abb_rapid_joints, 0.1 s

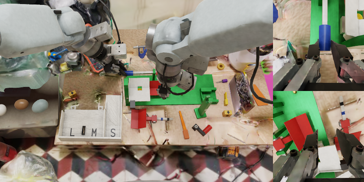R joints 40 82 -110 85 -83 44 3, 445 -43 124, 3 -4 -100, -96 28 -4, 27. L joints -22 -65 101 -56 -61 -1 40, 552 95 82, 2 -49 -87, -100 -3 0, 18. Camera 103 46 844, 44 1 -90, 1 -100 -1
T_ROB_R: MoveAbsJ [39.7,82.2,-109.6,85.4,-82.9,44.0,3.3], vmax, fine, tool0;
T_ROB_R: g_MoveTo 27.1;
T_ROB_L: MoveAbsJ [-21.7,-64.6,100.7,-56.3,-60.8,-1.4,40.5], vmax, fine, tool0;
T_ROB_L: g_MoveTo 17.8;

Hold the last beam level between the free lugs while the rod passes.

T_ROB_R: MoveAbsJ [39.3,86.1,-114.5,85.4,-86.5,39.6,7.0], vmax, fine, tool0;
T_ROB_R: g_MoveTo 28.3;
T_ROB_L: g_MoveTo 14.4;
